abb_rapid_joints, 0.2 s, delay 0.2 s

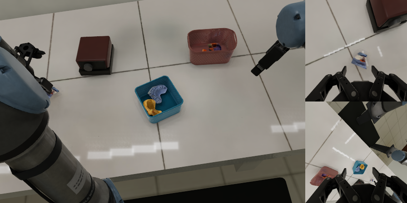R joints -81 -83 -105 -83 115 141, 430 -251 301, -9 42 -90, -72 60 35, 87. L joints -54 -106 -114 -45 85 52, 530 491 75, 12 -3 -99, -28 -96 -1, 86. Camera -1 3 866, 51 6 -86, 1 -100 -6
T_ROB_R: MoveAbsJ [-81.0,-83.5,-104.6,-83.3,115.0,140.8], vmax, fine, tool0;
T_ROB_R: g_MoveTo 87.1;
T_ROB_L: MoveAbsJ [-53.7,-106.4,-113.7,-45.4,84.7,52.0], vmax, fine, tool0;
T_ROB_L: g_MoveTo 85.6;

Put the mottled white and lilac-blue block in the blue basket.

T_ROB_R: g_MoveTo 87.6;
T_ROB_L: MoveAbsJ [-54.1,-108.8,-114.8,-41.9,84.8,51.6], vmax, fine, tool0;
T_ROB_L: g_MoveTo 85.8;
